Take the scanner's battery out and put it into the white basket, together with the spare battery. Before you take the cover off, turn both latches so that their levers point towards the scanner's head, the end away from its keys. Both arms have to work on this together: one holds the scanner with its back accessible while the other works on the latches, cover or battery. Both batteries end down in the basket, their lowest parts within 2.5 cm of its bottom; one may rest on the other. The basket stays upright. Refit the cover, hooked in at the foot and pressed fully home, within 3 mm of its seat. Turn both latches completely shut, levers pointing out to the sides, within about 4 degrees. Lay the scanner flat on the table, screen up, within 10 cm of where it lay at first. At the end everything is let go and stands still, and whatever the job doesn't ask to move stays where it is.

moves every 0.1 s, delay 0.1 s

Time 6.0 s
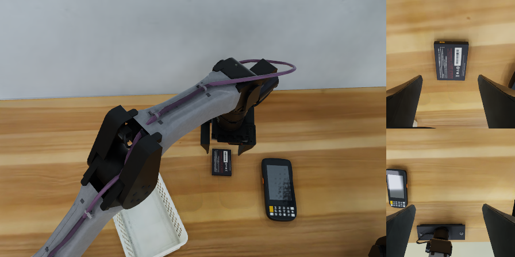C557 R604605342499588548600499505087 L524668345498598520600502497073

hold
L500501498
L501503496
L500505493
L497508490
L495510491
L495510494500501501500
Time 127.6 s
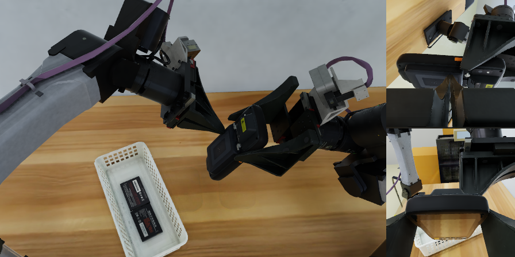C557 R519605314403474499497505600075 L516611323585553498553415503000

R500511498498498497490 L492483503506499497500
R500511498498498497490 L492483503506499497500
R500511498498498497490 L492482503506499497500
R500510499498499497490 L494483501505499498500
R500509500498499498490 L497485500504500498500
R500507500 L499488501503500498500
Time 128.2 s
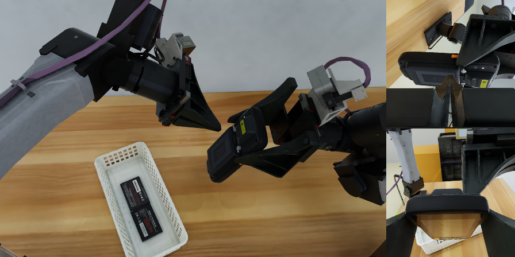C557 R519606313403476497496506600075 L514609324585553500553415502000

R501506500 L500492502
R501503500 L500496500
L501497500
L501498500
hold
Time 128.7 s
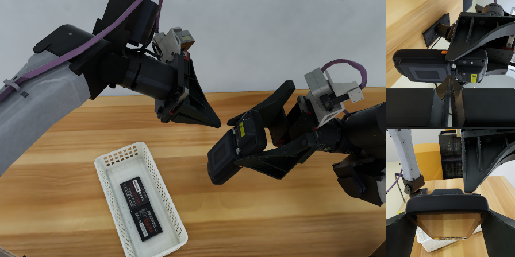C557 R519608313403477497496506600075 L514607324586552502552414500000

hold
hold
L489490499505500499514
L477481499510500498510
L471475499514500498508
L470470498517501497510
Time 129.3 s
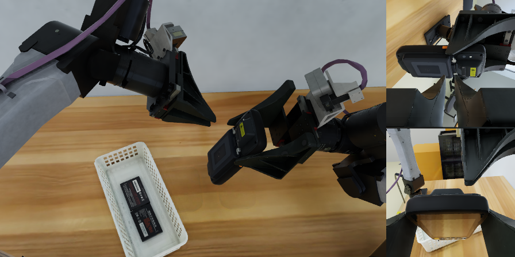C557 R519608313403477497496506600075 L509604324586551505551414497011

L470472498518502497510
L472477499516502498506
R503506502496503496490 L471477499516502498511
R506512504492506492490 L470476498517503498511
R508511504493508492490 L472477498517503498506
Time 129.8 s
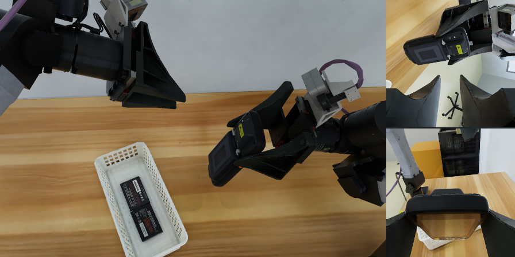C557 R519611313402481499497513599075 L496591325587546517548415481027

R510503505497509493490 L472475498518503497511
R510504506497510493490 L471475497518503497511
R509503507498509493490 L473477498516503497507
R508501508499509493490 L473476497517504498511
R508501508498509492490 L472474498518504498511
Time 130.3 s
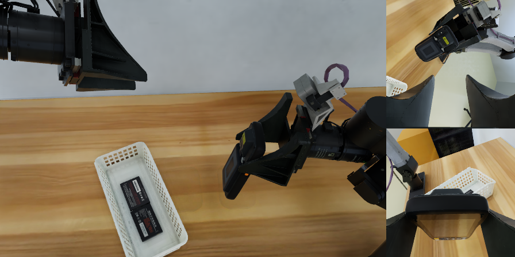C557 R523619314401498511510529595075 L482580324588538528546419464043

R507496508499508494490 L473476500518504498506
R508492510500509493490 L485488503512505498500
R509492511498510491490 L495499506506505498500
R510494511497511490490 L500505507501504499500
R510494512497511490490 L500506506499503499500
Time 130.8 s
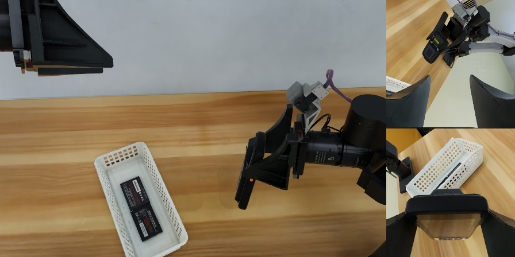C557 R528629316405521523530541586075 L474571323589531533544426449051

R510495512496511489490 L500506506
R510496512496510489490 L500506506497501499500
R509497513495510489490 L500505505
R508500513494510489490 L500504503
R508502512492510488490 L500503502
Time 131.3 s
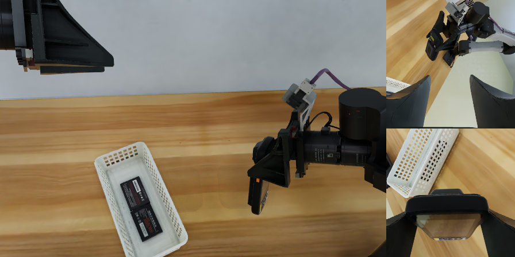C557 R534637318417546531552545573075 L474572324590531531543426449051

R508502512492510488490 L500503501
R507502512491510488490 L500503501
R507503511491511489490 L500503501
R507504511490511489490 L500502501
R507504510489511488490
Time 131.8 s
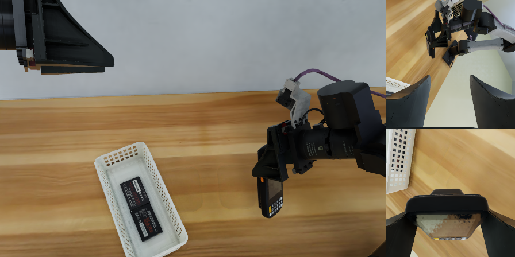C557 R540646321435569532572542555075 L474572324590531531543425449051

R506504511489511488490
R506505511490512489490
R506506511489512489490
R507507510488512488490
R507508511488512488490
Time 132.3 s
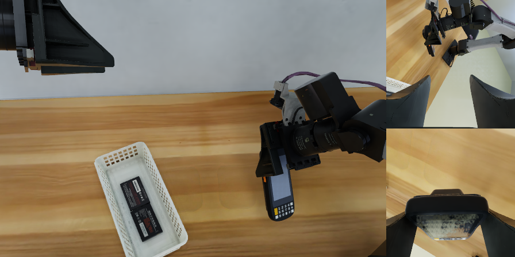C557 R546654323458587525588533535075 L474572324590531530543425450051

R507509512489512488490
R507509511489513488490
R507510511488513487490
R508511510488513487490
R508512511488513487490
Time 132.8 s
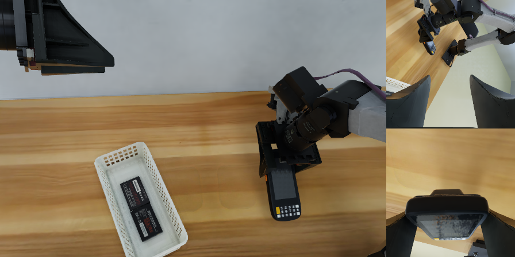C557 R551662325481598511597517515075 L474572324590531530543425450051

R508515510488513487490
R508517509488512487490
R504511507492509491490
R501509505495506495490
R499508504498504498490
